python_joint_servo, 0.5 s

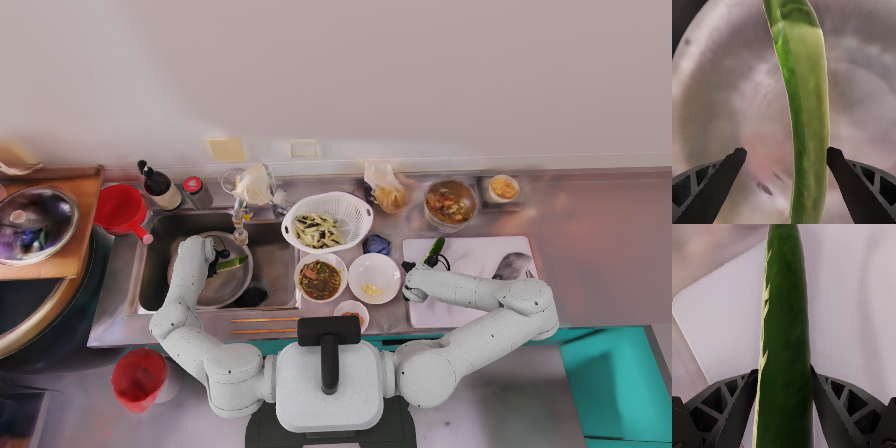R joints -156 25 114 -122 142 -23 -50, 375 -336 227, 44 -25 -86, -59 -80 -7, 39. L joints 48 -44 -30 -50 20 6 -50, 493 434 96, 25 7 -97, -96 -10 -26, 70. Camera -96 -3 1537, 45 -2 -89, -4 -100 1
right.servo_j([-2.725, 0.436, 1.996, -2.122, 2.479, -0.397, -0.865])
right.gripper.move(0.039)
left.servo_j([0.833, -0.766, -0.528, -0.867, 0.342, 0.111, -0.874])
left.gripper.move(0.070)

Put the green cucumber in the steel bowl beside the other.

right.servo_j([-2.390, 0.303, 1.858, -2.312, 2.272, -0.234, -1.050])
right.gripper.move(0.000)
left.servo_j([1.002, -0.396, -0.763, -1.163, -0.087, -0.073, -0.923])
